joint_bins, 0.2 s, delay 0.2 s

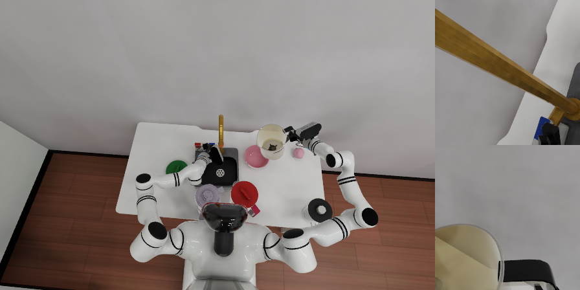R joints 30 54 75 82 -89 46 -20, 532 -326 332, 70 26 -67, 47 -87 15, 11. L joints -52 -95 -36 -89 171 -59 -22, 507 88 166, 74 -13 -66, -65 -39 -65, 4. Camera -23 16 1345, 42 2 -91, 5 -100 0

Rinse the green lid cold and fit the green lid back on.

109 138 142 127 149 134 99 0 132 140 125 100 123 111 126 77
